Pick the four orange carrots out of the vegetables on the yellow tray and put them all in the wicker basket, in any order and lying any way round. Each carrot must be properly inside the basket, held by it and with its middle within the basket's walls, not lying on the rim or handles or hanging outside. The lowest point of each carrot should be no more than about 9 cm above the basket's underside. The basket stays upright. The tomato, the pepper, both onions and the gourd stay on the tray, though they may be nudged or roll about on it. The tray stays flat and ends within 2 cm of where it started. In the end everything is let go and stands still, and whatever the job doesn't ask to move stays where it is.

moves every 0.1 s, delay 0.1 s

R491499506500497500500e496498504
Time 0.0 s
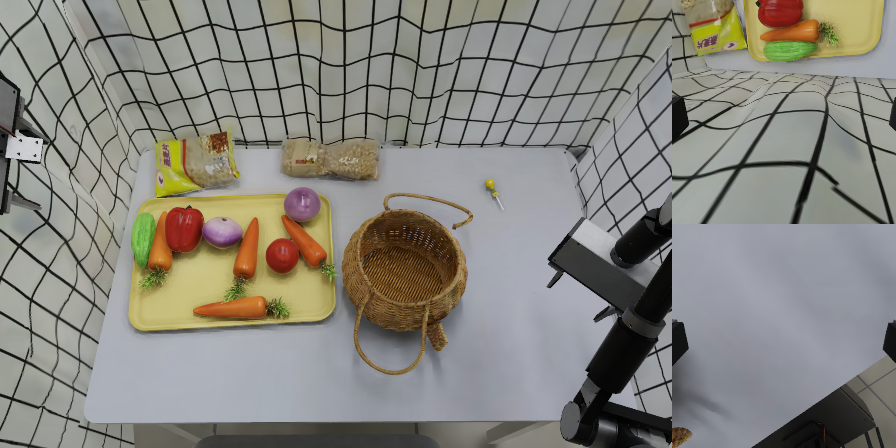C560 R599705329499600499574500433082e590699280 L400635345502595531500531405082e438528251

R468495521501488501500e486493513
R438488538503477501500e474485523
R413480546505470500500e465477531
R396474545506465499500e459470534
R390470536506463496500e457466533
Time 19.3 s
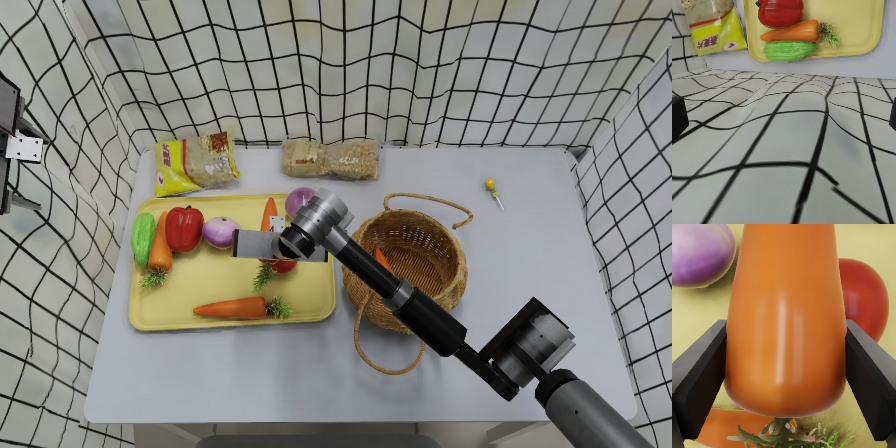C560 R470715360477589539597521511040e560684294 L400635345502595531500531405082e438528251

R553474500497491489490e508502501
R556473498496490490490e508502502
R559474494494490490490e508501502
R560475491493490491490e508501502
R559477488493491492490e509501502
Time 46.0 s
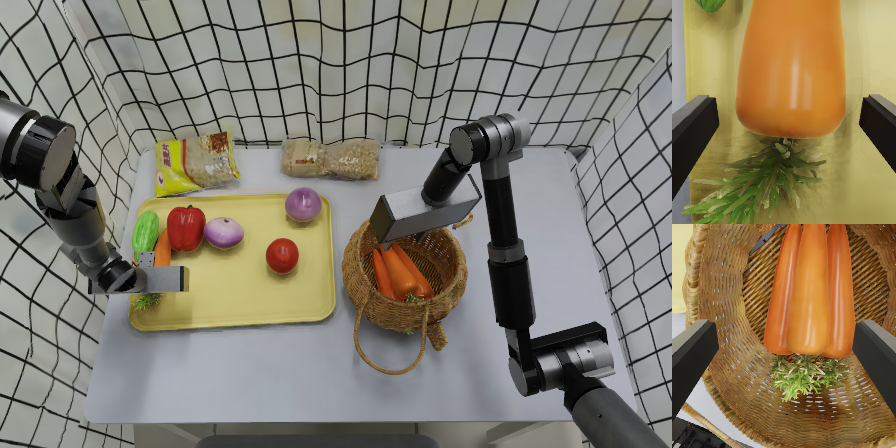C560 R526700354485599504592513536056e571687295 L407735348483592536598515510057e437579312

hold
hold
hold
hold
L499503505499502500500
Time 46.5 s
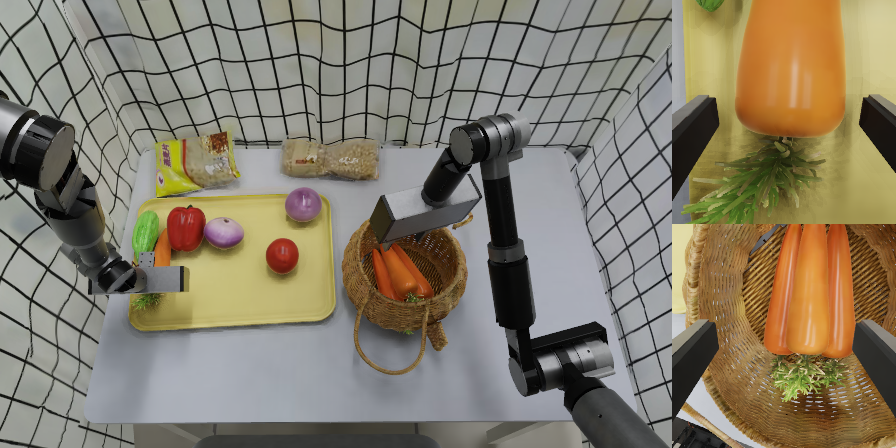C560 R526700354485599504592513536056e571687295 L407735348483592536598514510057e435579313

L498507510498504500500
L498507510497504500500
L499504504498502500465
L500500502500500500465
L500500500500500500484
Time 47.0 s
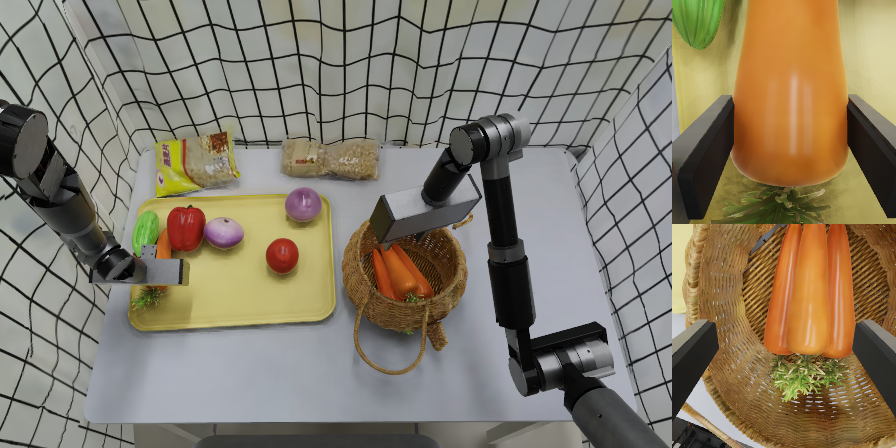C560 R526700354485599504592513536056e571687295 L407737352485593535599514505039e430579315

L500500500500500500484
L500500500500500500484
L500495497
L500490493501500500490
L500489492502500500490
L501489492
L500488493502500500490e501489495
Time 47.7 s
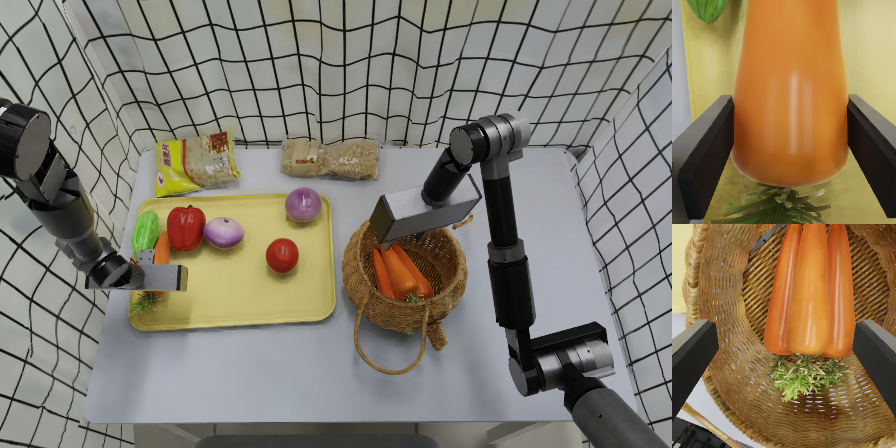C560 R526700354485599504592513536056e571687295 L407733348485592535599515505039e432576313

L500490495
L500490497
L502487500
L502486502501500500490
L502486502
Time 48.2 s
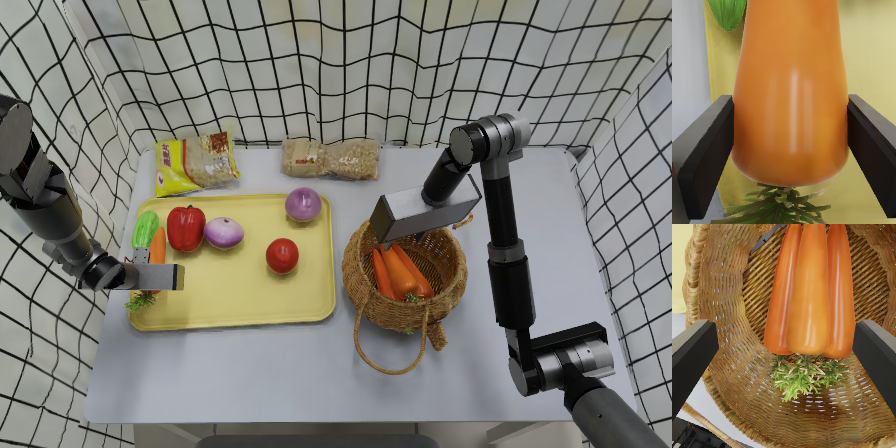C560 R526700354485599504592513536056e571687295 L407726348485591538599514505039e432570310

L502486502502500500490
L502490502
L501490501
L502487502
L502486503502500500490
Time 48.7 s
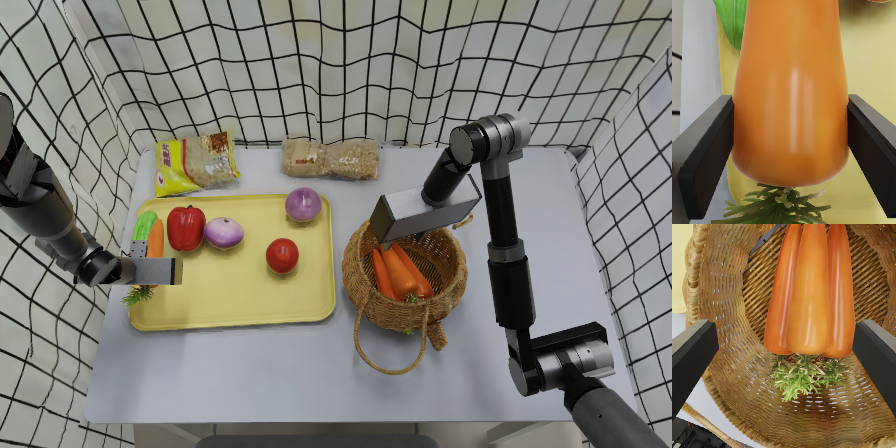C560 R526700354485599504592513536056e571687295 L408720348485591539599514506039e433565306

L502486502
L502486501
L502489502
L500495502
hold
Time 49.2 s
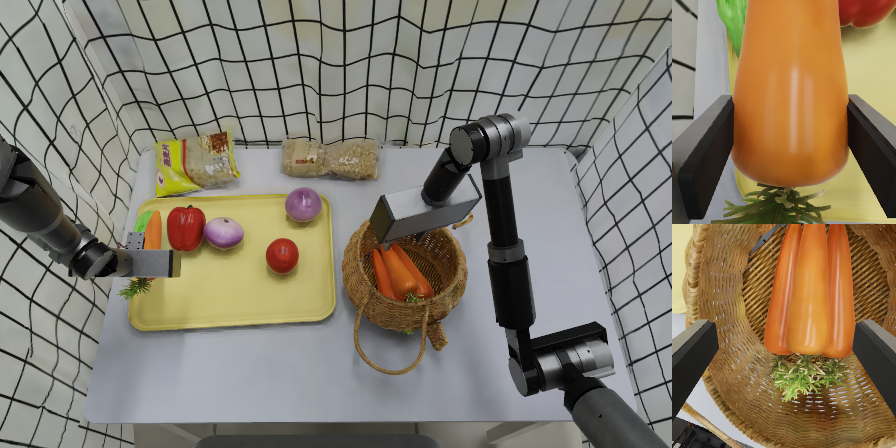C560 R526700354485599504592513536056e571686296 L409714349485590541599514506039e432560303

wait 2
R497495507499501504500e499496503
R491481526498504515500e498488512
R486464545497508527500e498479520
R485451552497509533500e498474523
R488448547498508531500e499475521
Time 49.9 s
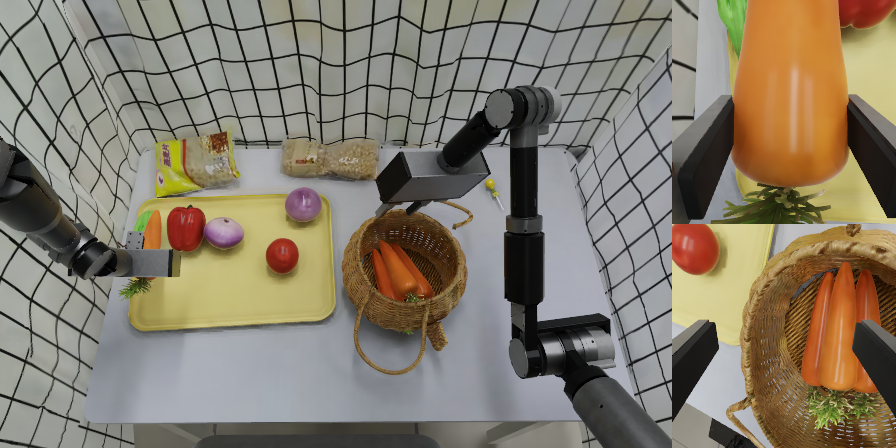C560 R520686370451587503585546527056e570680301 L409714349485590541599514506039e432560303

R493462530498505520500e499483514
R498485511499502507500e499493506
R499497502
hold
hold
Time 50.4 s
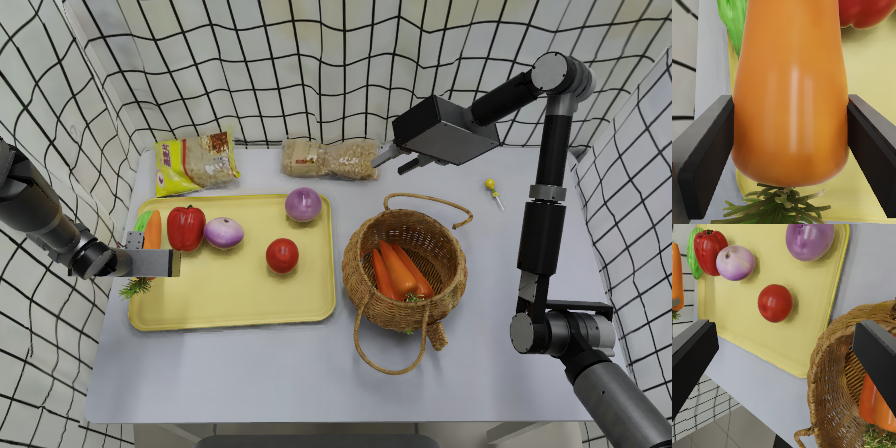C560 R518676378437577505576561522056e570674306 L409714349485590541599514506039e432560303

hold
L508501503502499498490e502501500
L528501512505498492490e504503500
L554499521507497485490e505503501
L578496528509495479490e506504501
L597490530510494473490e507506502
L609482527509493468490e507507502
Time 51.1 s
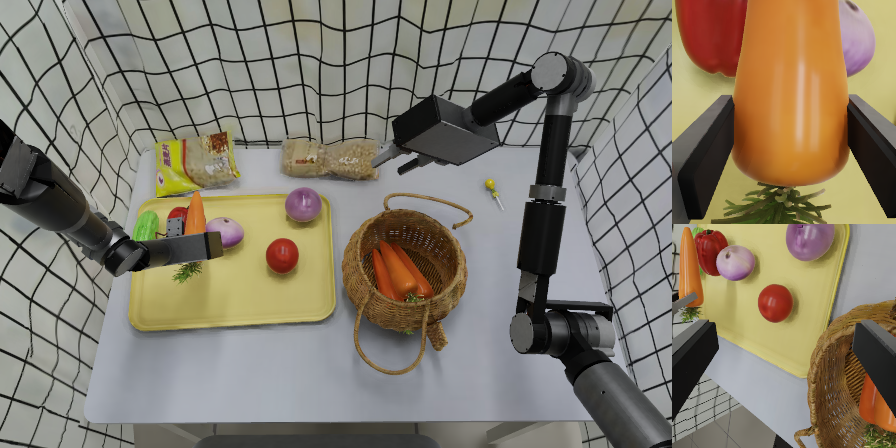C560 R518676378437577505576561522056e570674306 L442712361510584554597480514039e434561304

L615474522506493465490e507507502
L614465517504493463490e507507502
L606458511502493463490e507507502
L593456505500495466490e506506502
L575459501498496471490e505505502
